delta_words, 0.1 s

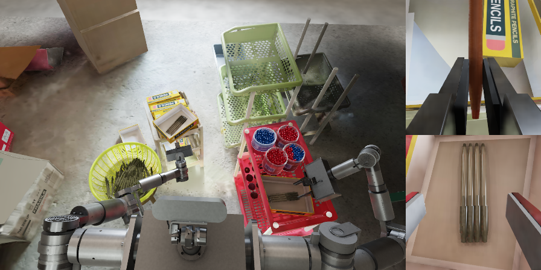R 408 1032 383, -53 84 -5, -9 1 100, 52. L -157 1360 782, -13 70 70, 97 -7 25, 8. Camera 1700, 0 84 54, 100 0 0

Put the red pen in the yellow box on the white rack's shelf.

R right 1 up 1 away 2 tipaway 0 L left 9 up 5 away 20 tipnear 1 ccw 1 close 3
